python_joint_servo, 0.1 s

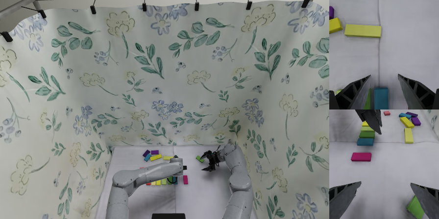R joints -20 -55 -20 -26 61 -27 77, 494 -237 85, 1 71 -71, 100 -1 0, 78. L joints 23 -79 4 -77 -134 14 70, 467 -52 66, 35 -1 -93, 0 -100 1, 43. Camera -40 -7 1254, 68 2 -73, 0 -100 -3
right.servo_j([-0.346, -0.966, -0.342, -0.448, 1.067, -0.467, 1.340])
right.gripper.move(0.078)
left.servo_j([0.394, -1.386, 0.076, -1.339, -2.346, 0.249, 1.214])
left.gripper.move(0.043)

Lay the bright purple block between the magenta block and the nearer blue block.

left.servo_j([0.374, -1.334, 0.078, -1.310, -2.343, 0.305, 1.164])
left.gripper.move(0.044)
